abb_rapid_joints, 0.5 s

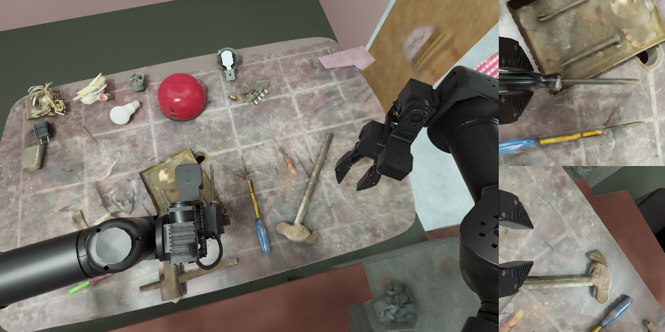R joints -95 -56 129 -37 -39 -76 94, 405 -450 119, -26 20 -95, 60 80 0, 42. L joints -85 17 -96 -100 158 11 79, 394 -94 89, 14 -6 -99, -15 -99 4, 25. Camera 275 -156 774, 33 -8 -94, -24 -97 0
T_ROB_R: MoveAbsJ [-95.4,-55.9,129.2,-37.1,-39.4,-76.5,94.4], vmax, fine, tool0;
T_ROB_R: g_MoveTo 42.3;
T_ROB_L: MoveAbsJ [-85.2,16.6,-96.2,-100.4,158.5,10.8,78.8], vmax, fine, tool0;
T_ROB_L: g_MoveTo 25.1;

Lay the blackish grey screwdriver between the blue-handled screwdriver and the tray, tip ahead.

T_ROB_R: g_MoveTo 43.3;
T_ROB_L: MoveAbsJ [-84.7,4.9,-97.6,-90.8,162.2,1.0,79.1], vmax, fine, tool0;
T_ROB_L: g_MoveTo 0.0;
